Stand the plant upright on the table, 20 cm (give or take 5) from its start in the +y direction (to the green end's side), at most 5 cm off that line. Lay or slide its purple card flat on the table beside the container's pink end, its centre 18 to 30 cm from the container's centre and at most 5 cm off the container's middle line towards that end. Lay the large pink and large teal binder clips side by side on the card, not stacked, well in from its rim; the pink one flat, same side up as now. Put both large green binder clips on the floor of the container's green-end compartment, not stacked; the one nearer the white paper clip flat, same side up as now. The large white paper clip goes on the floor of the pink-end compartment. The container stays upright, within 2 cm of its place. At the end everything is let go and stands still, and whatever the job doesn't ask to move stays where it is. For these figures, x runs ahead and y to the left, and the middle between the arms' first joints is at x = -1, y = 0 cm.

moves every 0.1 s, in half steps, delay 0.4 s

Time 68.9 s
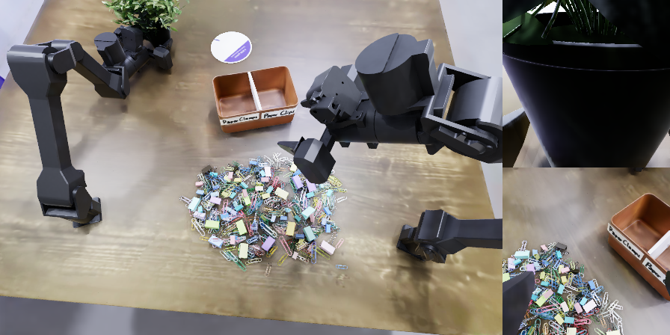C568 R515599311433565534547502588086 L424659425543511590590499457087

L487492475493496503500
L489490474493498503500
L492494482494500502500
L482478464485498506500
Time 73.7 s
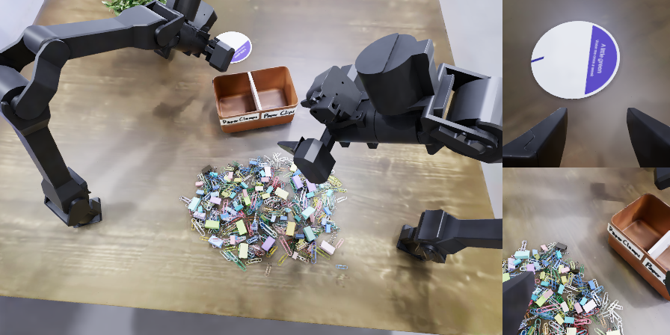C568 R515599311433565534547502588086 L473639397532573561584509446038

L501546558
L498528536500496500500
L501514513
L502502504
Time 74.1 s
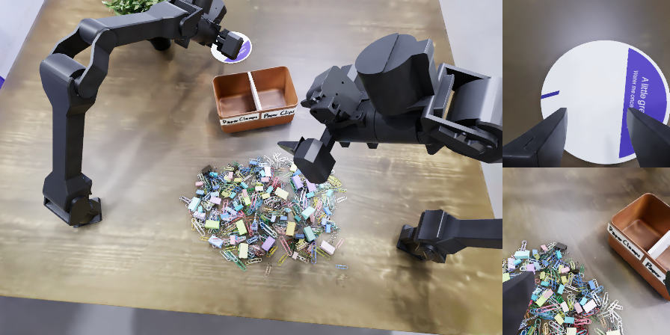C568 R515599311433565534547502588086 L475650415529572563586509450038

hold
hold
hold
L497502503
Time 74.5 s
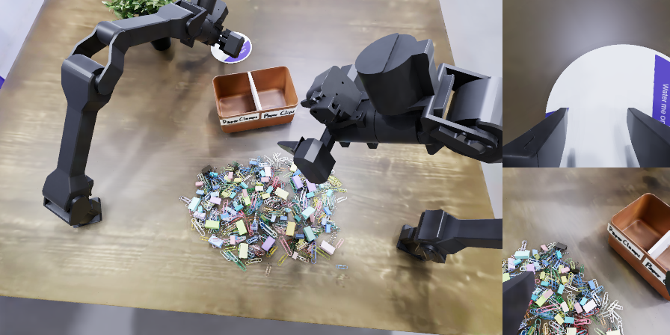C568 R515599311433565534547502588086 L475657423527573563587509452038

L497504503
L493506505
L495506504
L497506503
L497506503
L495506504
L495506504
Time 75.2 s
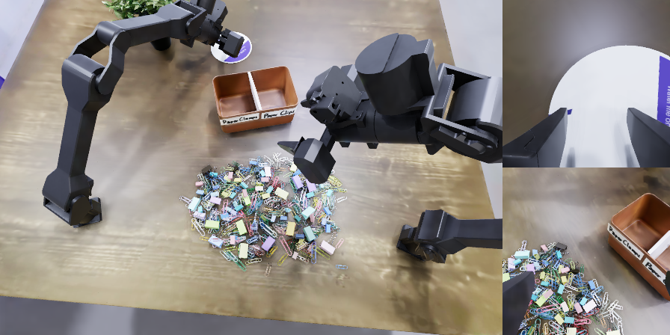C568 R515599311433565534547502588086 L475658424527573563588509453038

L493508505
L495506504
L497504503
L497504503
